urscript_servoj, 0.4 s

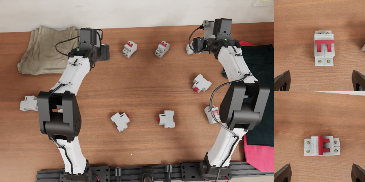R joints -7 122 99 -29 -7 -10, 555 -290 122, 62 6 -78, 9 -100 0, 71. L joints -7 119 92 -25 -2 -2, 540 190 117, 61 -5 -79, -7 -100 0, 71. Camera 28 24 904, 36 0 -93, -4 -100 -1
servoj([-0.1140, 2.1332, 1.7214, -0.5060, -0.1260, -0.1699]) # right
rq_move(57) # right
servoj([-0.1285, 2.0836, 1.6123, -0.4445, -0.0395, -0.0414]) # left
rq_move(56) # left

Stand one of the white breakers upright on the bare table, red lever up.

servoj([-0.1188, 2.2080, 1.7712, -0.4679, -0.1408, -0.1845]) # right
rq_move(60) # right
servoj([-0.1327, 2.1537, 1.6658, -0.4134, -0.0562, -0.0545]) # left
rq_move(59) # left
